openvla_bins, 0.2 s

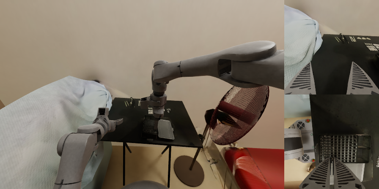R 84 204 716, 0 87 50, 12 -49 86, 7. L -192 166 740, 0 4 100, 100 0 0, 119. Base. Camera 598, 0 -86 -50

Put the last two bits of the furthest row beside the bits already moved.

129 128 130 129 128 128 14 128 128 128 128 128 128 252 128 128 128
